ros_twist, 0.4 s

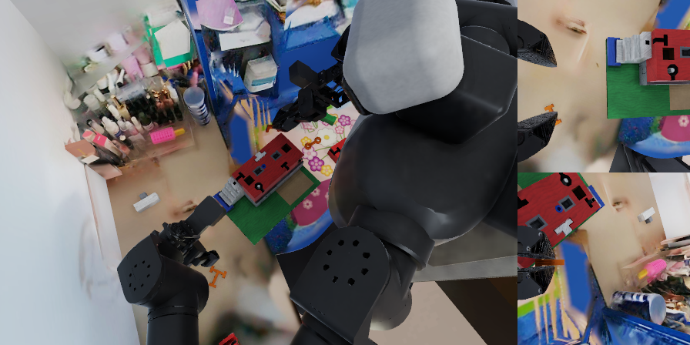R 298 -111 156, 53 37 -76, 51 -86 -6, 8. L 288 270 150, -7 -26 -96, -96 29 -1, 59. Camera 111 304 1000, 17 -30 -94, -86 -51 0

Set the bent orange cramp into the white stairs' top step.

right_twist: {linear: {x: 0.038, y: 0.233, z: 0.005}, angular: {x: -0.22, y: 0.09, z: 1.03}}
right_gripper: {position: 0.000}
left_twist: {linear: {x: 0.000, y: 0.000, z: 0.000}, angular: {x: 0.00, y: 0.00, z: 0.00}}
left_gripper: {position: 0.060}
